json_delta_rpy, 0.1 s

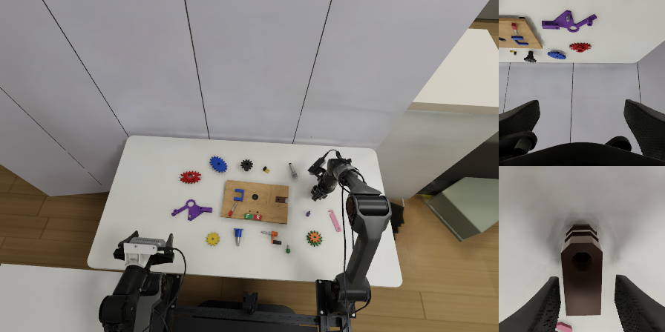R 385 -292 37, 1 0 -100, 74 -67 1, 41. L 121 288 258, 87 -4 -49, 4 100 -1, 100. Camera -95 6 1091, 49 0 -87, 3 -100 1

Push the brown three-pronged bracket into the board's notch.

{"right": {"position": {"x": 0.1, "y": 0.2, "z": 0.4}, "rotation": {"roll": 0.0, "pitch": -0.2, "yaw": -0.2}, "grip": 0.00}}
